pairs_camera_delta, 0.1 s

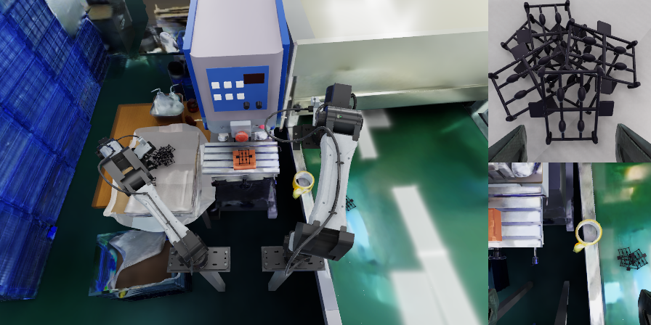R 206 -63 772, 1 7 100, 100 -1 -1, 98. L -420 -5 1174, 45 4 89, 69 62 -38, 61. Camera 1106, -1 -52 -85

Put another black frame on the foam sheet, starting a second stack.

R: position x=+0 y=+0 z=+0 | L: position x=+2 y=+9 z=+16 rotation rx=+0.1 ry=+0.0 rz=+0.0 grip=-1
